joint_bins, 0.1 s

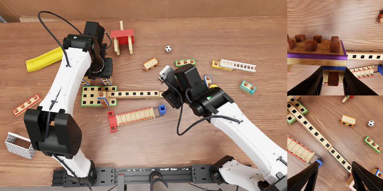R joints 31 77 59 -39 -1 -15, 303 -70 171, 49 30 -82, 69 -71 16, 53. L joints -10 107 96 -73 2 -10, 373 185 159, 11 -5 -99, 0 -100 5, 31. Camera 27 32 872, 34 0 -94, -2 -100 -1

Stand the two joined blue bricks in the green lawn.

128 128 128 128 128 128 151 128 128 128 128 128 128 0
